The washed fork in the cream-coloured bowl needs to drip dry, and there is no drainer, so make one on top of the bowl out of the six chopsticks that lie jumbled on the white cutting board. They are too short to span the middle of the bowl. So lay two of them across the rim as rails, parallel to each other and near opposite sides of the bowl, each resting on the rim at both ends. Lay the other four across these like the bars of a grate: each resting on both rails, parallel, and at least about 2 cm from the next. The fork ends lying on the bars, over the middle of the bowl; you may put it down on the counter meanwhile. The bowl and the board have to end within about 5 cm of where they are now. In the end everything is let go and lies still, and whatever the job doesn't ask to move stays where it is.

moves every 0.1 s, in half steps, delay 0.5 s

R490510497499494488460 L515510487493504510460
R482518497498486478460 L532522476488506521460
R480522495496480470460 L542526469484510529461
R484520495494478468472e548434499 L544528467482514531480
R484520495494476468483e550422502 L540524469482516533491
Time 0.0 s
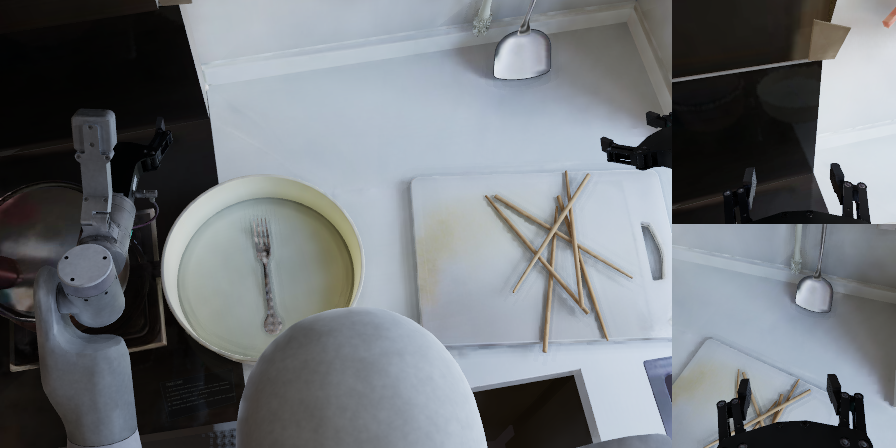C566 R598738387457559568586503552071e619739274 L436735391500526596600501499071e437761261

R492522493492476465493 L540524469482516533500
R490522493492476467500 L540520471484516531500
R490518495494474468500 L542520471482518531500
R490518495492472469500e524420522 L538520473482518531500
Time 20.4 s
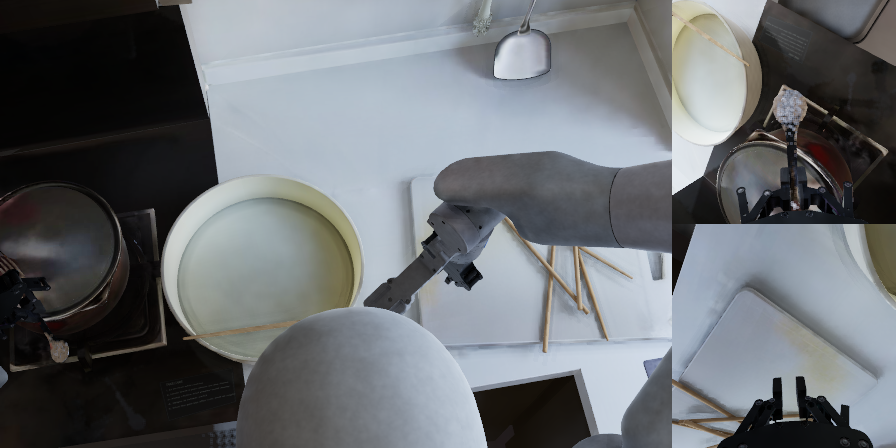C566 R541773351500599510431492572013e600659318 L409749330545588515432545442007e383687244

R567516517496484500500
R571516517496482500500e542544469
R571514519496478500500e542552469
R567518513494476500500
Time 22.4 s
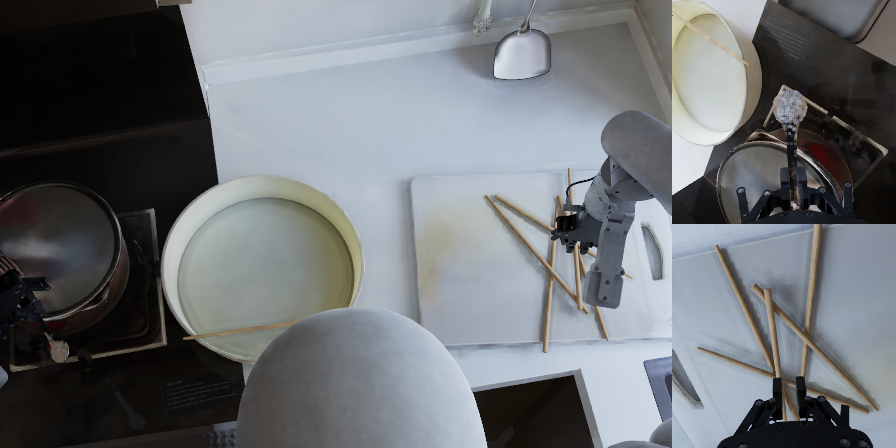C566 R590782364500600499401500510013e626684301 L409749330545588515432545442007e383687244

hold
hold
hold
R500520500
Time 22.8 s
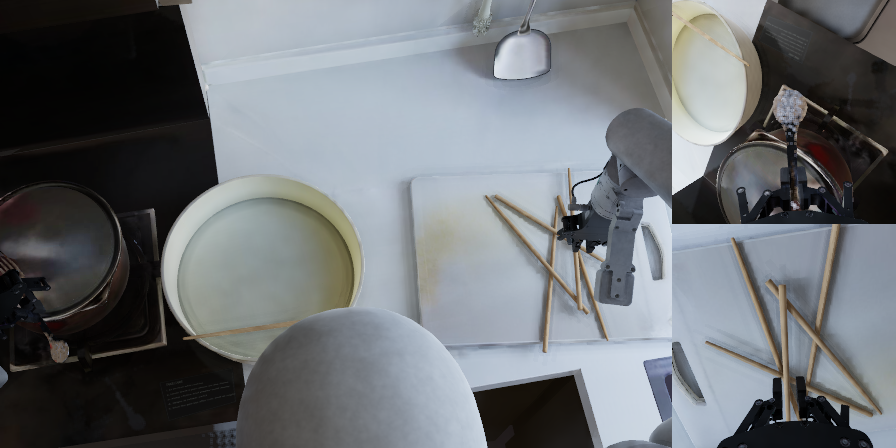C566 R592783365500600498400500506013e626685302 L409749330545588515432545442007e383687244

R500538500
R502546496
R502544496
R500534498
R500526498
R500516498
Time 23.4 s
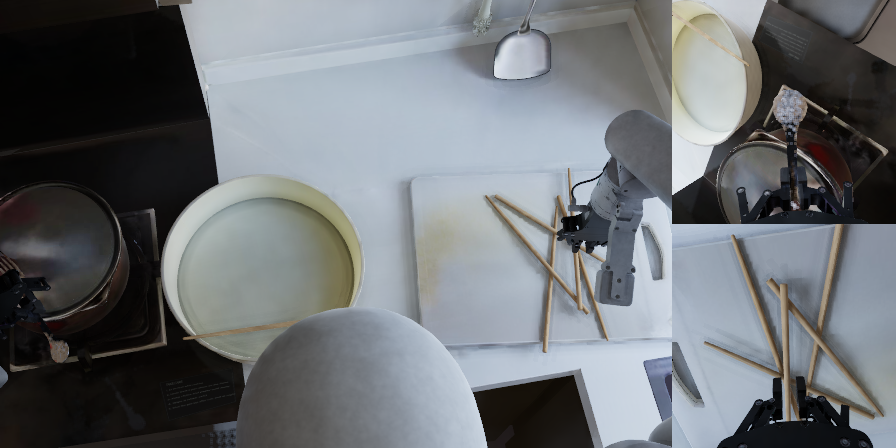C566 R592785365500600498400500505013e626685302 L409749330545588515432545442007e383687244

R500510498
R500504498498502500487
R500502498498502500487
R502502500500500500495
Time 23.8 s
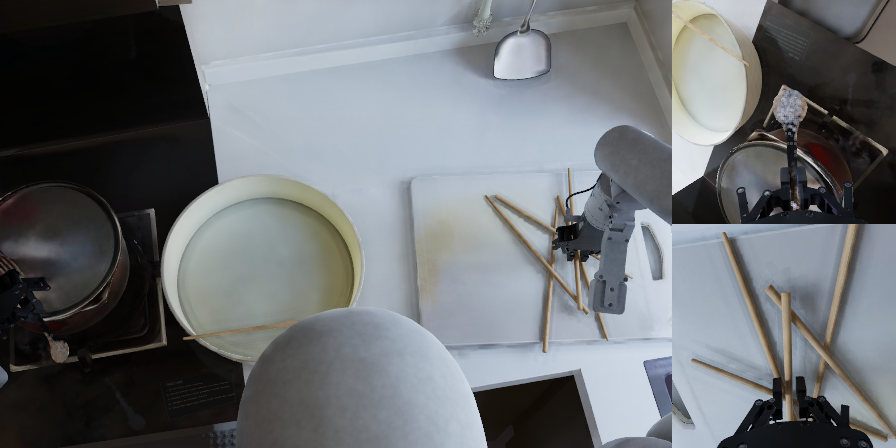C566 R592793365500600498400500505013e624687305 L409749330545588515432545442007e383687244

hold
hold
hold
R502490498
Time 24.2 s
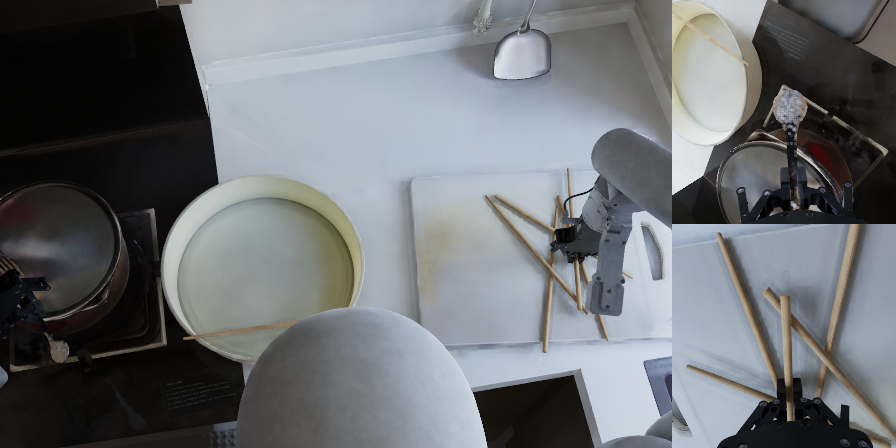C566 R592794365500600498400500506006e624688305 L409749330545588515432545442007e383687244

R500478498
R498444502
R498416502
R499440508
R497478510
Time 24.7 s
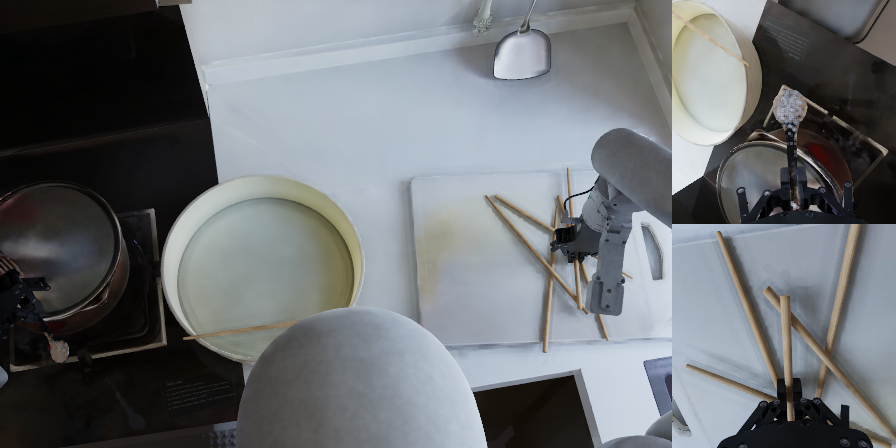C566 R592794365500600497400500506006e624687305 L409749330545588515432545442007e383687244

R498496502
hold
hold
R476492504502506500496
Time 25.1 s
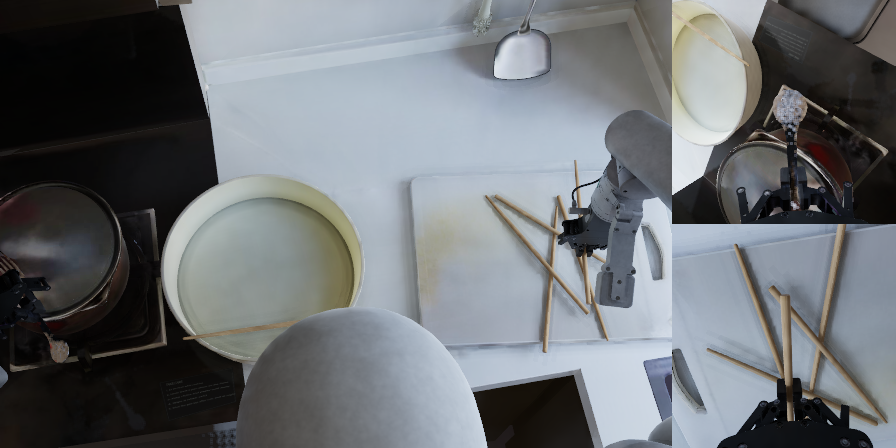C566 R592782364500600497400500506006e626685302 L409749330545588515432545442007e383687244

R451486507504512500496
R437480510506514500496
R433480509508518501496
R431478509508518501496
R431478509506518500496
R431478511508518503496
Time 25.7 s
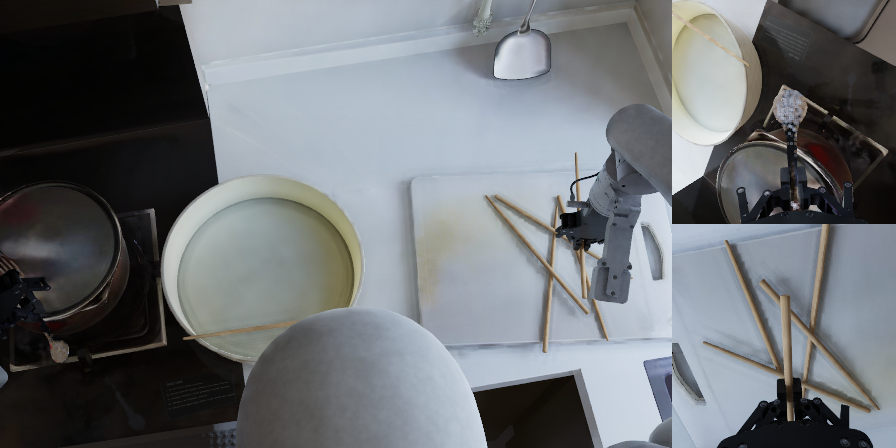C566 R588781365499600499401499511006e625684303 L409749330545588515432545442007e383687244

R431478511508518503496
R431478509508518503496
R429480511508518503496
R427484509506518502496
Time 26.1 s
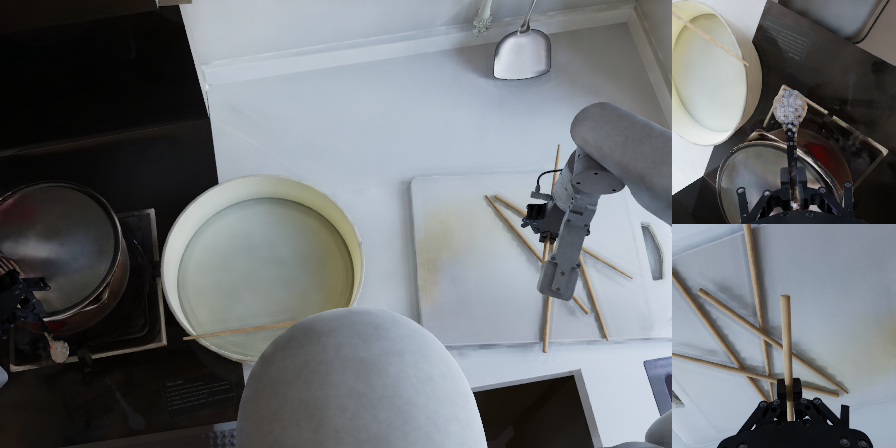C566 R576777366499600503403498524006e623682306 L409749330545588515432545442007e383687244

R427486509506516502496
R427490507508516503496
R427492507508518503496
R425494507506518504496e453484535
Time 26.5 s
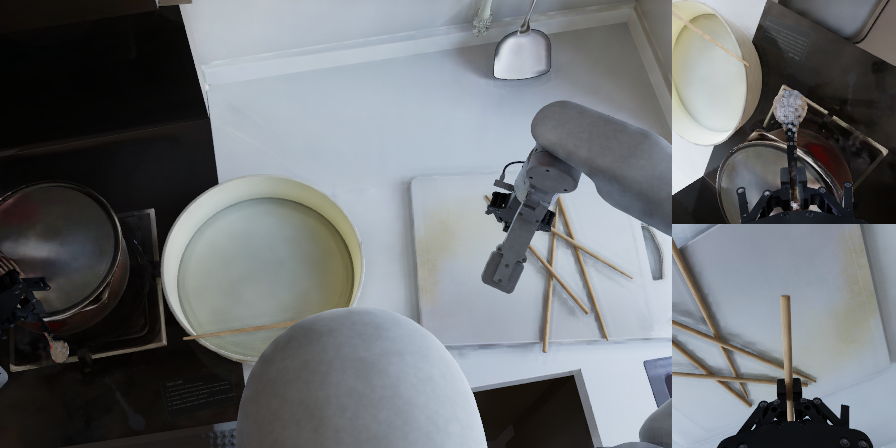C566 R561773369498600509409494540006e617679312 L409749330545588515432545442007e383687244

R425496507506518504496e449486534
R431498511508518503496
R427498509508518505496
R427500507506518504496
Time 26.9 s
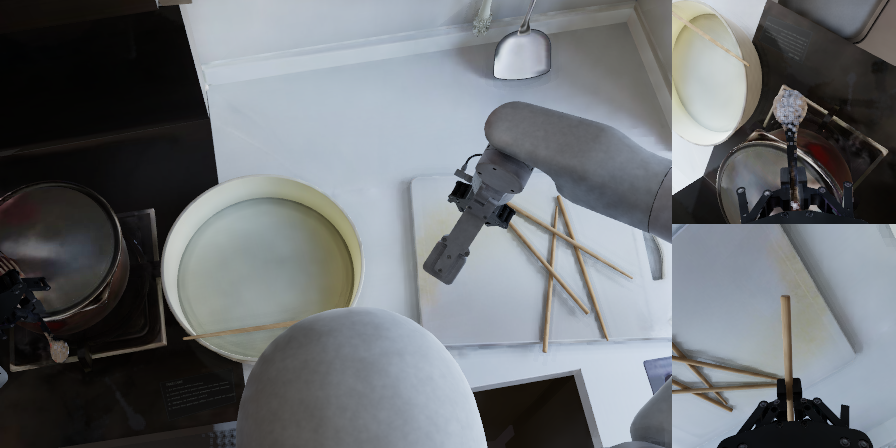C566 R549771371498599514415491551006e611678317 L409749330545588515432545442007e383687244

R425500507506516504496
R425502509506516504496
R425502507506518506496
R425502507506518506496
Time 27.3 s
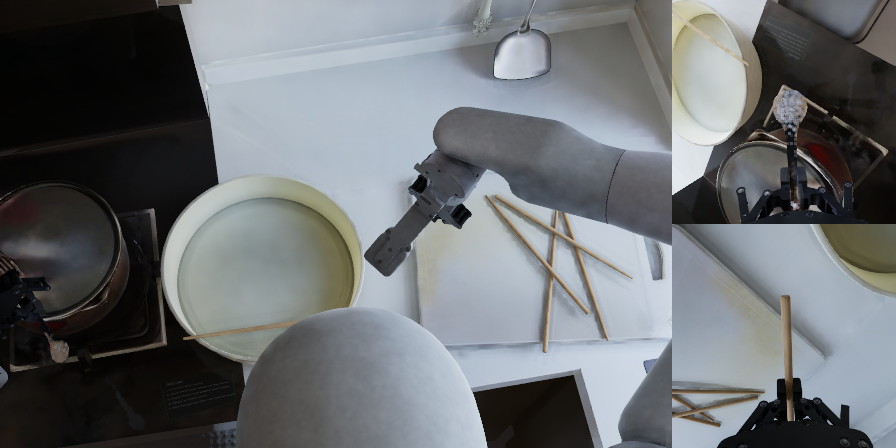C566 R533770373497598519425485565006e601676324 L409749330545588515432545442007e383687244

R425502507506518506496
R425500507508518507496
R425502505506518506496
R423502505505518508496
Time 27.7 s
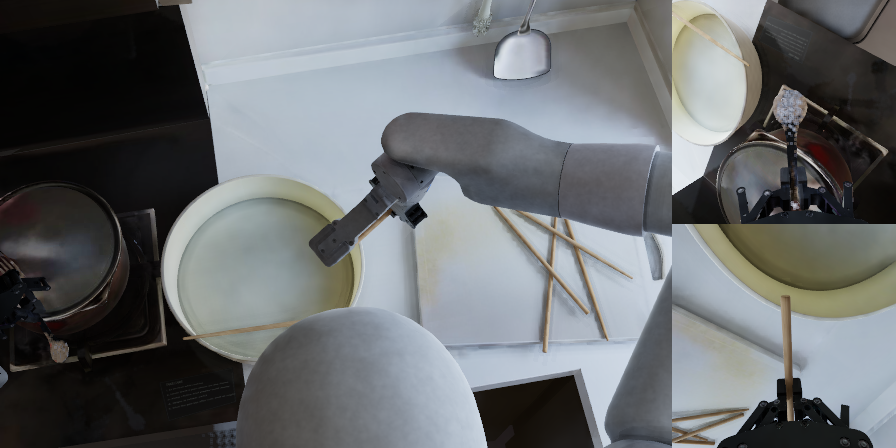C566 R518770375497597524436480574006e590678330 L409749330545588515432545442007e383687244

R423502505505518508496
R426502503506518506496
R425502505505518508496
R423502505505516508496
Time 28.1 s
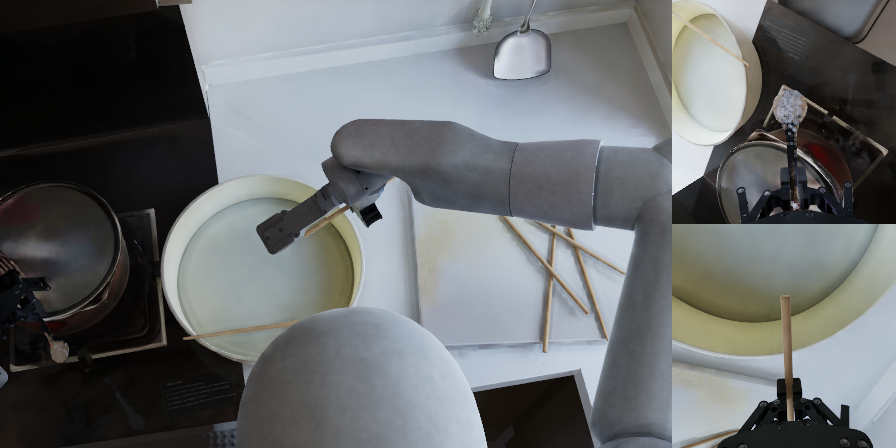C566 R504770377496596529448473581006e579682334 L409749330545588515432545442007e383687244

R426502503505518508496
R424504503505518508496
R426508503503518510496
R428518501503518510496
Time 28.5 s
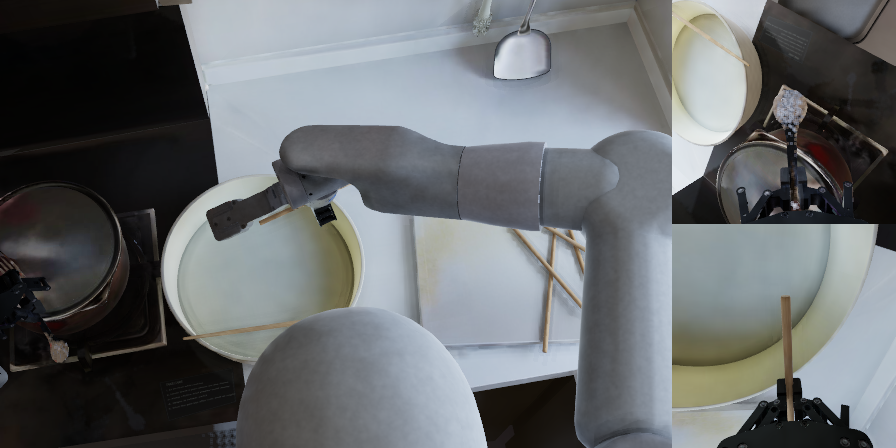C566 R492770378496594534460468586006e569686336 L409749330545588515432545442007e383687244

R430528501505518510496
R440538498504512506496
R452538495500506502496
R472524496
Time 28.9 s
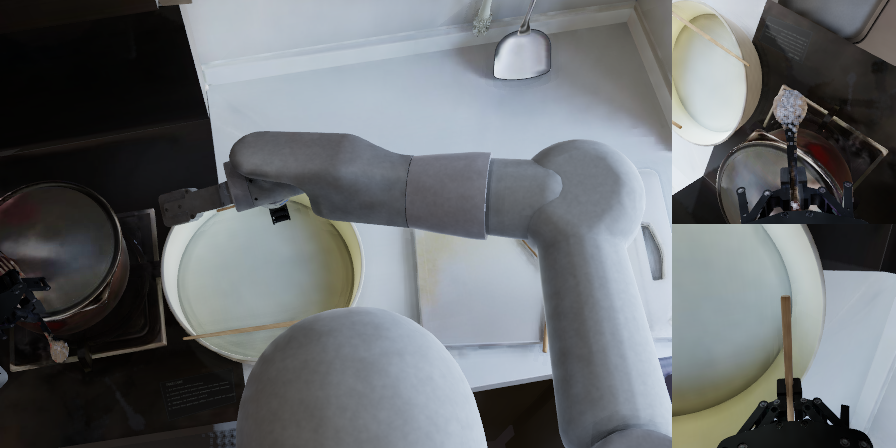C566 R476770381495592539476461589006e554693335 L409749330545588515432545442007e383687244

R486516497
R496516502
R498514500
R498510498
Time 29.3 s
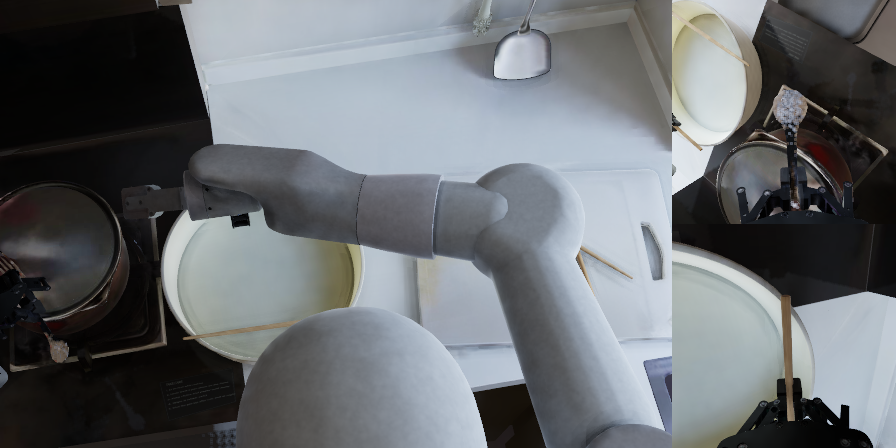C566 R465775382495591542486458590006e545699333 L409749330545588515432545442007e383687244

R498504500500500500514
R498502500500500500508
hold
hold
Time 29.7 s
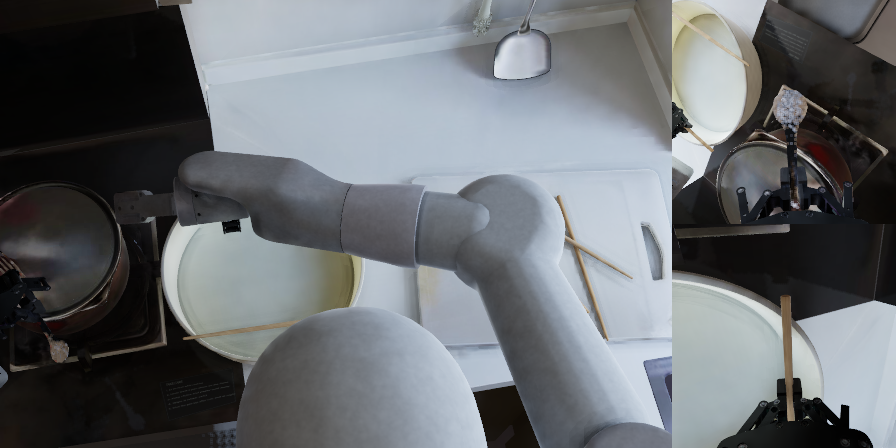C566 R463779381495591542487458590006e541702331 L409749330545588515432545442007e383687244

hold
hold
R500492496
R500484494
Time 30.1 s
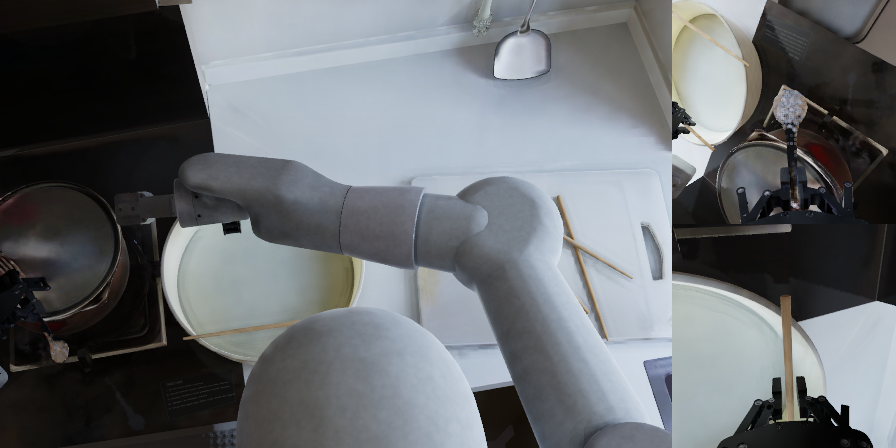C566 R463780381495591542487458590014e541703331 L409749330545588515432545442007e383687244

R503466488
R503454482
R506462500
R505478510506498498500
R504496502
hold
